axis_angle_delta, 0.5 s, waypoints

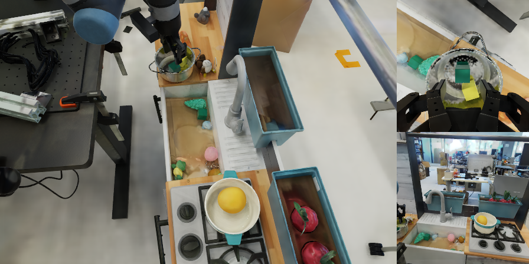R 536 85 84, 5 3 -100, -57 82 0, 52. Camera 580 -488 669, 3 46 -89, 100 -5 1

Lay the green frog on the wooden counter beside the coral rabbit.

position: 0.5 -6.4 3.6; rotation: -0.40 0.89 -0.22 2.3; gripper: 5.2
